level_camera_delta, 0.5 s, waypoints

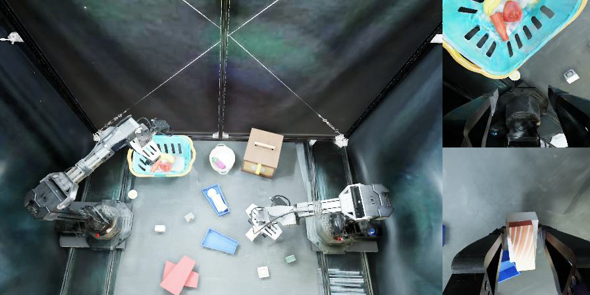R 171 1188 211, -1 100 1, 70 1 -72, 36. L -271 998 433, -2 100 -3, 74 -1 -67, 62. Camera 1252, 1 90 43, 100 -2 0

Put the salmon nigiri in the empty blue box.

R445491485506421505493 L500500499500500500501
